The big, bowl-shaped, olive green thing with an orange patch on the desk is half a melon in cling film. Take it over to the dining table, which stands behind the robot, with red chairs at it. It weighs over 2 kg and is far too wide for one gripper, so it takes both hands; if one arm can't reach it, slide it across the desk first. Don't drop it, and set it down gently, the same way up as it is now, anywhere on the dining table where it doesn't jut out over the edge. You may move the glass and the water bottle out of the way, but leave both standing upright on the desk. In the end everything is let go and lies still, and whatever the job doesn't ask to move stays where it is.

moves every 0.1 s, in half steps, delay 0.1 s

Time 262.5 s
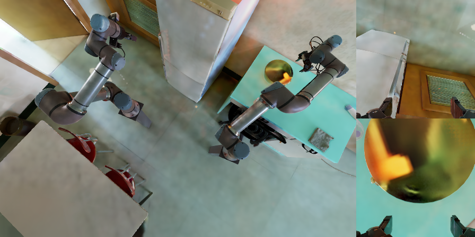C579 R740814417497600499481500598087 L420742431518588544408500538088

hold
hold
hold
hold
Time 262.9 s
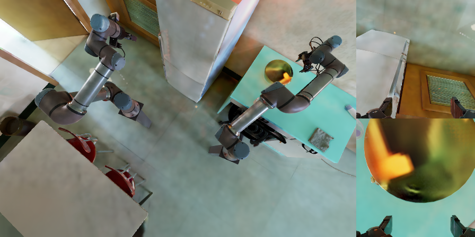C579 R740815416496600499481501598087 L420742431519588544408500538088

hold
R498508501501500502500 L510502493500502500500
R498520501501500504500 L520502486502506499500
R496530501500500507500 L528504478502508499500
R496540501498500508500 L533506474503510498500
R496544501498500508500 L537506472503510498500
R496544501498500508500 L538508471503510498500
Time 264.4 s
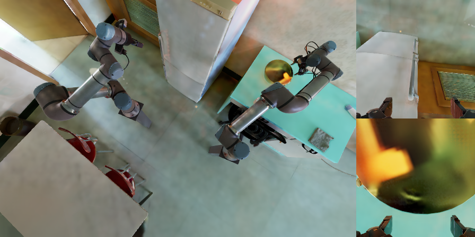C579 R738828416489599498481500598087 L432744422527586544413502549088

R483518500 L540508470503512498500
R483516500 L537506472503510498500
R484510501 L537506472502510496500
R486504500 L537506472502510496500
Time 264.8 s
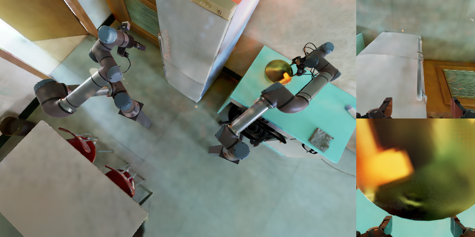C579 R737831415488599497481500598087 L437744418530585544415502553088

R488500501 L537506472502510496500
R488498501 L538506471503510498500
R491496501 L538506471503512498500
R491494501 L540506470503512498500
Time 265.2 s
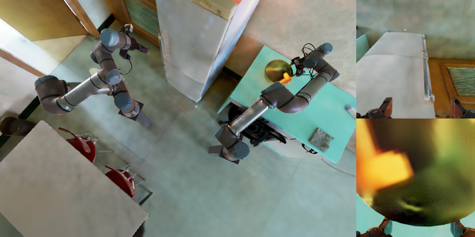C579 R736832415488599497481500598087 L442745415533584544418503557088

R491494501 L540508470502512499500
R491494501 L537506472502510499500
R488494501499500503500 L537506472502510499500
R483496500 L537506472503510498500
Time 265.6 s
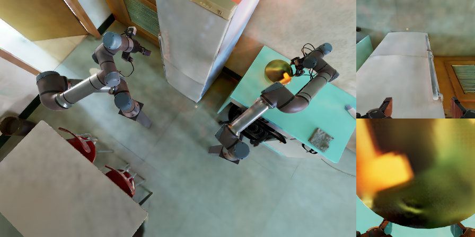C579 R735832415488599497481500598087 L446746412536583543421503561088

R480498499499500506500 L537506472503510498500
R477498499499500506500 L538508471502510496500
R474500498500498507500 L538508471502512496500
R476502497500498507500 L538508471502512496500
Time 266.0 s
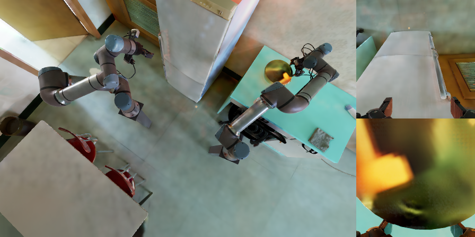C579 R734832415487599497481500598087 L451746408538582542423503564088

R474502498498498508500 L541506471502512496500
R476502497497498507500 L538506474503510498500
R472502495498498508500 L538506474503510498500
R468504496498498511500 L537506472503510498500
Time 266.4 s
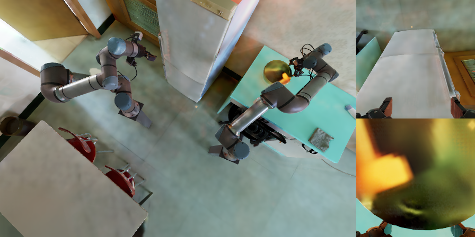C579 R732832414484599497480500598087 L456747405541581541427503568088

R462506495497496514500 L538506471503510498500
R458506492497496514500 L538506471503512498500
R457506494496496515500 L540506470503512498500
R457506494496496515500 L540506470503512498500
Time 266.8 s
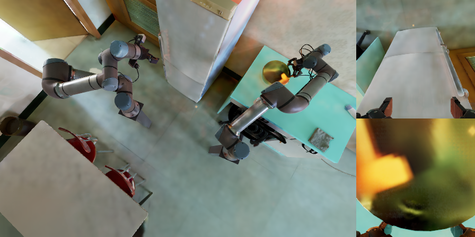C579 R728833413480598496479500598087 L460748401544580540430503571088

R457508494496496515500 L540506470502512496500
R459508494497496514500 L537506472502510496500
R459510494497496514500 L537506472502510496500
R458510492497496517500 L537506472502510496500
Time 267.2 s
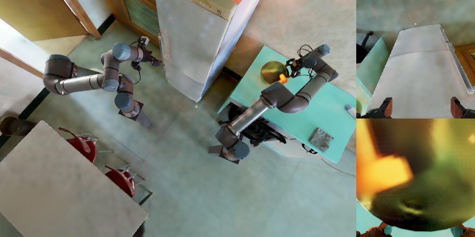C579 R724833412474596494478500598087 L465749398547579539433503575088

R455510492497496517500 L539506473503510498500
R453510491495496518500 L539506473503510498500
R454508493496496515500 L539506473503510498500
R454508493496496515500 L541508471503512498500
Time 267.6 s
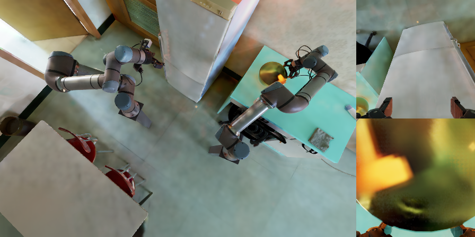C579 R720834411469595492477500597087 L470749394550578537437503577088

R454508493496496515500 L540508470503512498500
R457508494496496515500 L538506471503510498500
R455510492496496515500 L538506471503510498500
R455510492496496515500 L538506471503510498500
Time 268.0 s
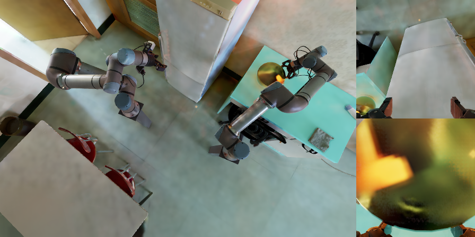C579 R715835410463593490475500597087 L474750391552577536440503580088

R455508492496496515500 L539508473503510498500
R454508490494496516500 L541508471503512498500
R454510490495496518500 L541508471502512496500
R453510489495496518500 L540508470503512498500
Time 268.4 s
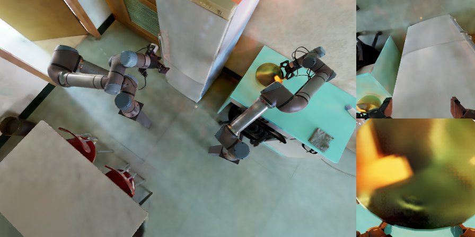C579 R710836409457590488473500596087 L480750387555576534444502583088

R454508490497496517500 L540508470503512498500
R455506492496496515500 L537508472503510498500
R455508492496496515500 L537506472503510498500
R455508492496496515500 L538506471503510498500
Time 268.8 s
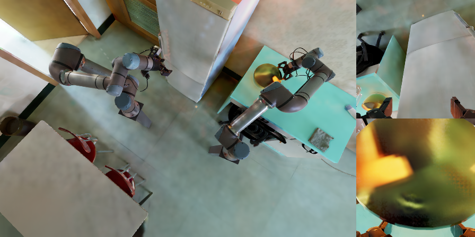C579 R706837408453587486472500596087 L484751384557575533448502585088

R454508490496496515500 L539506473503510498500
R454510490494496516500 L541508471503512498500
R453510489494496516500 L541508471503512498500
R453510489494496516500 L540508470503512498500
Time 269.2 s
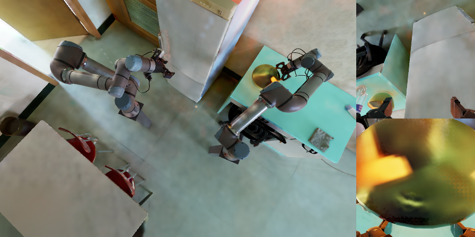C579 R702837407448584484471500596087 L488752381559574531452502588088

R454508490494496516500 L540508470503512498500
R455508492495496513500 L538508471501510497500
R457508491495498513500 L535508473501510497500
R460508491496498512500 L533506474502510499500
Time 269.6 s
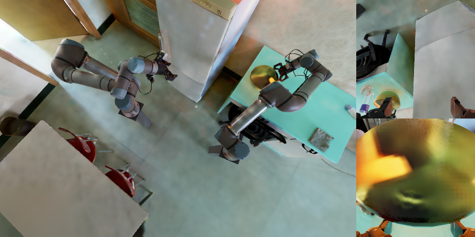C579 R697838405443580482469500595087 L493752377562573529456501590088

R463508492496498512500 L530506477502508499500
R464506493496498512500 L528506478502508499500
R467506494497498509500 L525506480502508499500
R469506494497498509500 L522506482502506499500
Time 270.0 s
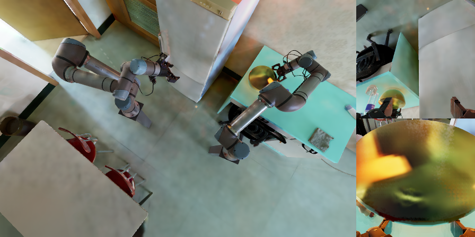C579 R694839404440577480469500595087 L497753375563572527459501591088

R472506495496498508500 L521506485502506499500
R473504497496498508500 L520504486
R475504495497498507500 L518504487502504499500
R478504496497498507500 L515504487
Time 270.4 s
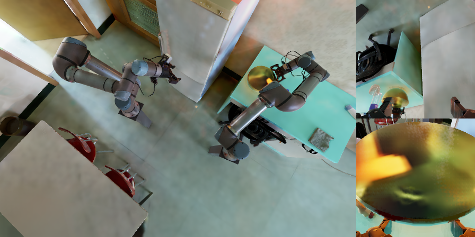C579 R691840403438575479468500595087 L499753373564572526461501592088

R479502498499498506500 L514504488502504499500
R481502496499498506500 L513504491
R482502498 L511504492
R483502497499498506500 L510504493502504499500
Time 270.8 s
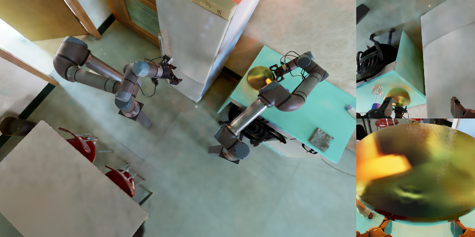C579 R689840403436574478467500594087 L501753371565571526463501593088

R484502499 L508504494
R484500499 L508502494
R484502499498500504500 L508502494
R484502499 L508502494
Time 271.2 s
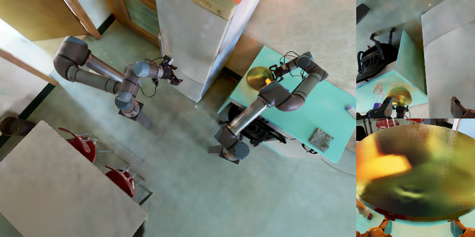C579 R688840403436573477467500594087 L502754371566571525464500593088

R486502497 L508502494500502500500
R486502497498500504500 L508502494
R487500499 L508502494
R487500499 L508502494500504500500
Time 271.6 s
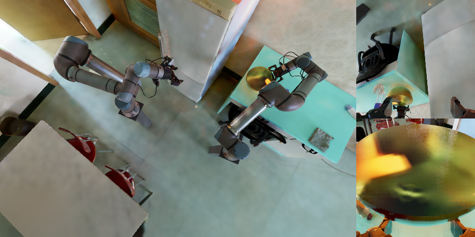C579 R687841402435572477467500594087 L503754370566571525464500593088

R486500500498498504500 L507502493
R486502500 L507502493
R486502500 L507502495
R490500500 L505502497
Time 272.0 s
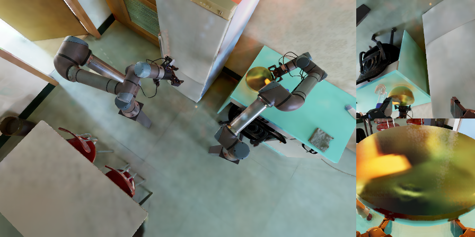C579 R686841402434572476466500594087 L504754369566571524466500594088

R491500501
R493500500
R493500500
R493500500
R493500500
R493500500
R493500500
R493500500
R494500502
R494500502
R494500502
R494500502
R494500502 L503498501
R494500502 L515492497
R494500502 L534484493
R494500502 L560476488
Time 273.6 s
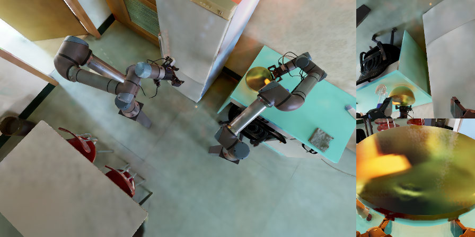C579 R686841402434571476466500594087 L505754369566571524466500594088

R494500502 L591468483
R494500502 L619464478
R494500502 L649466477
R494500502 L678472476
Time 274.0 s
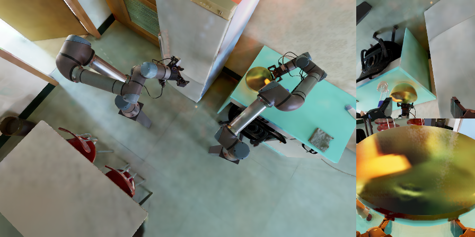C579 R686841402434571476466500594087 L514751367566571524466500594088

R494500502 L707484476
R494500502 L731502478
R494500502 L753524482
R494500502 L700526490
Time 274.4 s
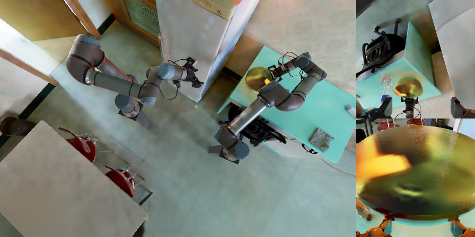C579 R686841402434571476466500594087 L538748364566571524466500594088

R494500502 L709548496
R496500501 L722572504
R496500501 L748602513
R496500501 L699588513
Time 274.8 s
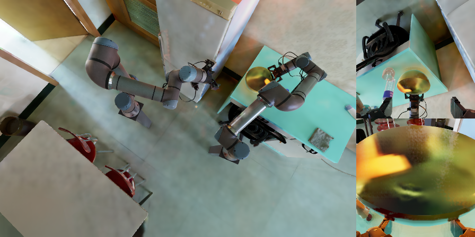C579 R686841402434571476466500594087 L564753362566571524466500594088

R494500502 L707614522
R494500502 L710640532
R494500502 L665618527
R494500502 L674646537
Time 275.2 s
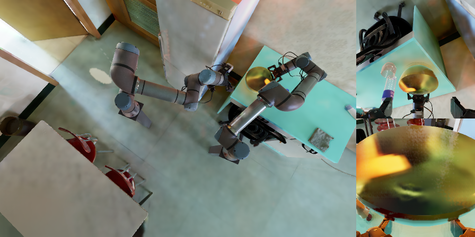C579 R686841402434571476466500594087 L590766365566571524466500594088

R494500502 L676672546
R496500501 L638642538
R496500501 L642668547
R496500501 L637688553
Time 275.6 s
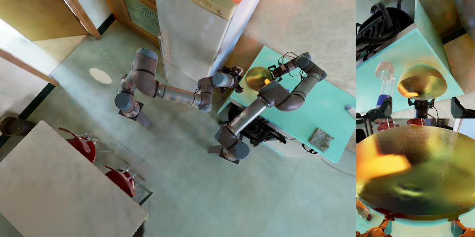C579 R686841402434571476466500594087 L610784369566571524466500594088

R496500501 L635712562
R494500502 L604672552
R494500502 L592676555
R494500502 L579674555
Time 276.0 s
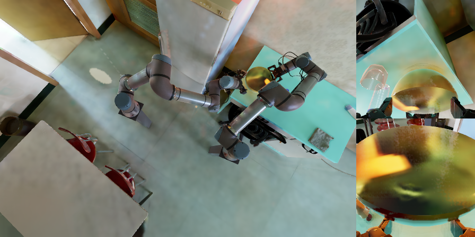C579 R686841402434571476466500594087 L626806375566571524466500594088

R494500502 L569674554
R496500501 L560666551
R496500501 L545642544
R496500501 L531608534
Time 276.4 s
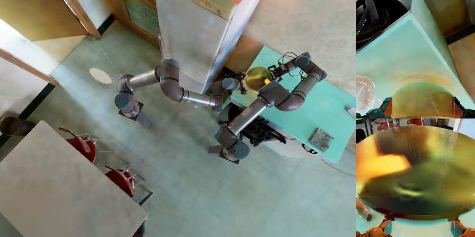C579 R686841402434571476466500594087 L635829382566571524466500594088

R494500502 L519570523
R494500502 L510542515
R494500502 L506522508
R494500502 L502510506
